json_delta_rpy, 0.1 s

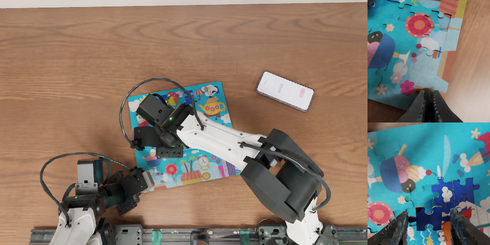R 253 95 50, 6 21 -98, 100 2 6, 41. L 138 157 20, 28 -60 -75, -90 -43 1, 0. Camera 27 30 890, 33 1 -95, 0 -100 -2

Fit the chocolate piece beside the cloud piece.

{"right": {"position": {"x": 0.0, "y": 0.5, "z": -2.4}, "rotation": {"roll": 0.2, "pitch": 0.0, "yaw": 0.7}, "grip": 0.40}}
